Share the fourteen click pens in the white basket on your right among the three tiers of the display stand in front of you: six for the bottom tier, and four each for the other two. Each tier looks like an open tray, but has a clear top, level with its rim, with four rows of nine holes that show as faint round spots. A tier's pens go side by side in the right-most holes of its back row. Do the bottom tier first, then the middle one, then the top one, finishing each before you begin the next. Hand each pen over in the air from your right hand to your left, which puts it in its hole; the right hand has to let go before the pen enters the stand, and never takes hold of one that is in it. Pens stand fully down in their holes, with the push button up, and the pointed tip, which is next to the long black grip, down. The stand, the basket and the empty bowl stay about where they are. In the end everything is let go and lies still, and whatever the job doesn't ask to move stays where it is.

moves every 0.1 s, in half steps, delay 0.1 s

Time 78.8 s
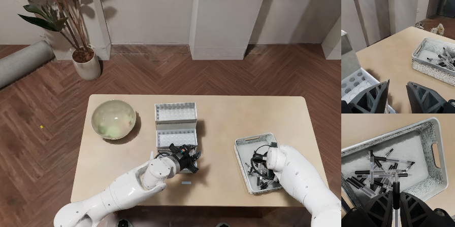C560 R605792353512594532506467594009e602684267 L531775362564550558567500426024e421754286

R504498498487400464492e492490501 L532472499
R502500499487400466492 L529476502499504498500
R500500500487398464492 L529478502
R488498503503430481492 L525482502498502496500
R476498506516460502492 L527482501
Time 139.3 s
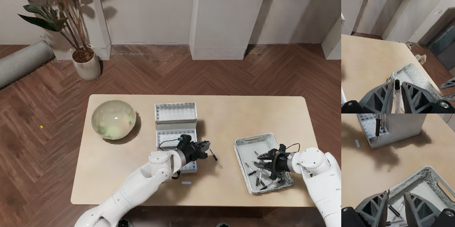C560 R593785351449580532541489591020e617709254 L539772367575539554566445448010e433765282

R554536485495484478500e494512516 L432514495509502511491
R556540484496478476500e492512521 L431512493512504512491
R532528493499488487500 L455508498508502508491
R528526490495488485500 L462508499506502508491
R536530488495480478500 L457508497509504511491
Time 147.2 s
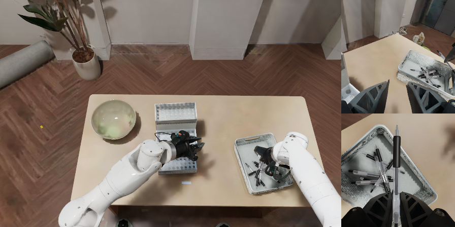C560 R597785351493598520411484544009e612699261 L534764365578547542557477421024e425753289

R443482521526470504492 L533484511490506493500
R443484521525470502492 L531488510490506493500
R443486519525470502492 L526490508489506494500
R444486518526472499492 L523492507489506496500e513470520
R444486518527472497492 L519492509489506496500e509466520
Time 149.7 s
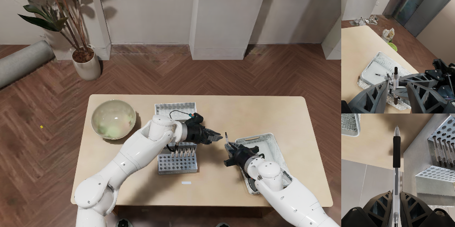C560 R560770366466560573409500458009e618708249 L551757368591541510534443426024e440734302

L496500506
hold
hold
hold
hold
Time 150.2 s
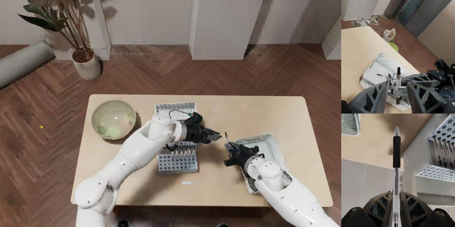C560 R560770366466560573409500458009e618708249 L551757369590541511535443426024e441734302

L518508501
L537516504502500499500
L546518500
L541518499502500499500
L531514502
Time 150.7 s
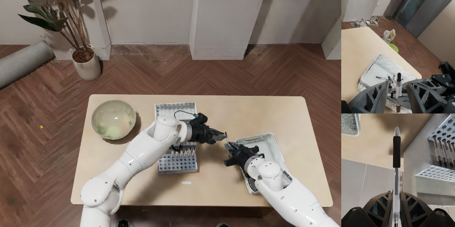C560 R560770366466560573409500458009e618708249 L557760370591540512535444425024e445735303

L526514499
L513508499500500500476
L505502496500500500476
L501502497500500500489
L499502498500500500491
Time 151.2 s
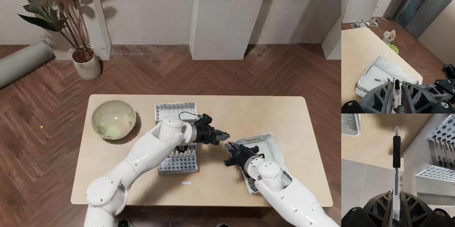C560 R560770366466560573409500458009e618708249 L560761370591540512535444425010e449735303

R500498500500500500514 L499502498500500500491
R501498497500500500513 L499502498500500500491
R506490489500500500510
R512482477 Le499488503
R535484471495502504500 L486496508505498502491e486488504
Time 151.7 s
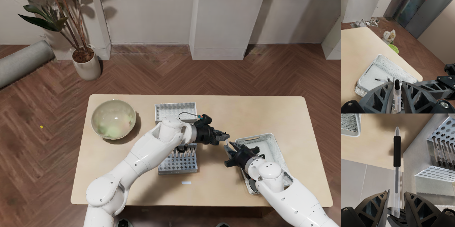C560 R560769365466560572409500458020e619708247 L560762370591540512535444425010e448735303

R558492468492504506500 L469494518510496507491
R556498478493506505500 L472492517508496503491
R558510488494506507500 L472492515507496501491
R563522490492504506500 L468490516507496501491
R577532490490506507500 L461490520508496503491
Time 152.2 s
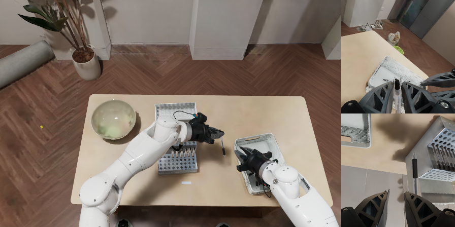C560 R572768359464562570409493459020e621711238 L554761373589542518539450423010e444733303

R550520493495504504500 L477490512
R550526493495506502500 L481492511505496502491
R556532493492504506500 L476492510505496502491
R572540495490506507500 L469490514508496503491
R549528496493506503500 L480492509505498502491
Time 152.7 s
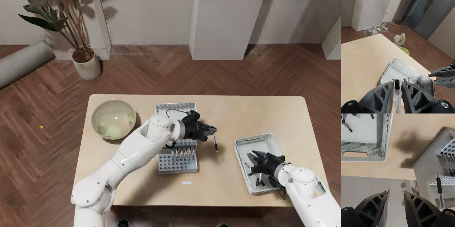C560 R586774358463565567408487463020e621713236 L546759377587543523543455422010e438732302

R544530496493504503500 L482492508505496502491
R553536496492504506500 L478492510508496503491
R562540497491506504500 L476490510508496503491
R558542498487506506500 L475492513508494503491
R559544500486506508500 L473492514511494504491
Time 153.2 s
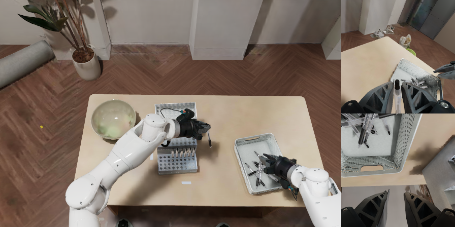C560 R599782357463567564408480467020e621713238 L541758380585545529547462421010e434732302

R557544501485508506500e495508533 L473492514511494506491
R550542500485508506500e494510531 L477494512510494507491
R539542498484508507500 L481494511510494507491
R536540497484508507500 L482496510511494506491
R527530501486508508500 L486498508511494506491
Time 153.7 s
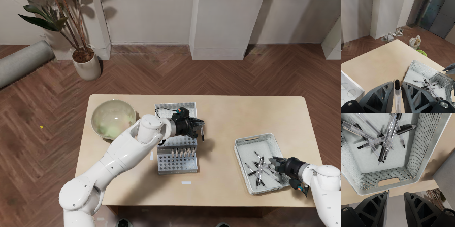C560 R611790358462572559408470476020e620714246 L534757383580546538554473421010e429731300

R526528499484508507500 L488500507510494507491
R519524498484506507500 L490500507510494507491
R516522502485508506500 L492502506510494507491
R513522501485508506535 L493502505510494507491
R509520500485508506535 L493504505508494508491
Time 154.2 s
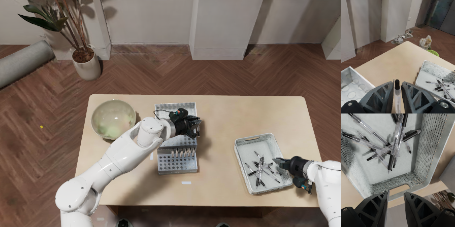C560 R616795358460576552409461487027e617714254 L531756386574547548561484422010e427731300

R510518502485508506522 L494504507508494508491
R507518501485508506505 L494504507508494509491
R504514500490504502500 L499502503506498504491
R503512501490504502500 L501502502506498504491
R504514500489508505500 L496506506508496508491
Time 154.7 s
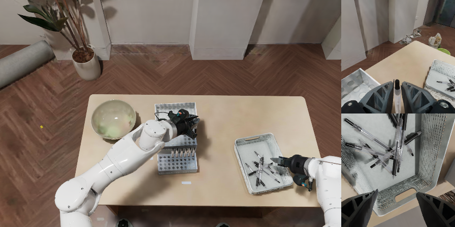C560 R618798359460579546410456497055e614716261 L529756388568548555565494424010e427731300

R503512501493506503500 L499506503504498505491
R500514500491504504500 L502504504504496505491e506508499
R497514503487506506500 L502504505507494506491
R497514503490504502500 L508506499
R498508501 L507504497
